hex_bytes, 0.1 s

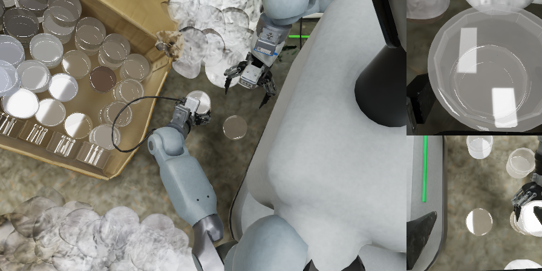R 111 761 282, -21 86 -46, -91 0 42, 101. L -19 1003 357, 29 71 64, 91 -1 -41, 92. Camera 1085, 0 97 23, 100 0 0

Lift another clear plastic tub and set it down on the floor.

7F67F98828008008000007F483878E80D7EB804386
